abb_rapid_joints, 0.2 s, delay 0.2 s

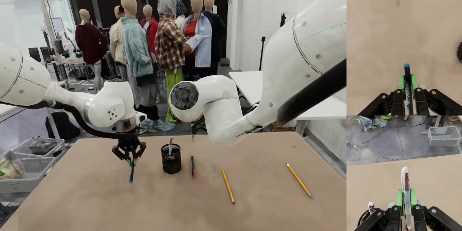R joints 42 -2 -8 -126 -77 148 99, 578 -101 214, 80 -7 -60, -7 -100 3, 10. L joints -24 8 -4 -122 1 130 -38, 497 146 69, 0 0 -100, 16 -99 0, 9. Camera -148 -82 579, 90 7 -43, 5 -100 -7
T_ROB_R: MoveAbsJ [41.9,-1.6,-8.3,-126.3,-76.6,148.5,98.9], vmax, fine, tool0;
T_ROB_R: g_MoveTo 9.7;
T_ROB_L: MoveAbsJ [-23.7,7.8,-4.4,-122.2,1.3,130.1,-38.0], vmax, fine, tool0;
T_ROB_L: g_MoveTo 9.3;

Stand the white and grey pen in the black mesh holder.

T_ROB_R: MoveAbsJ [46.4,4.3,-3.4,-122.3,-89.1,136.8,117.3], vmax, fine, tool0;
T_ROB_R: g_MoveTo 0.1;
T_ROB_L: g_MoveTo 0.5;
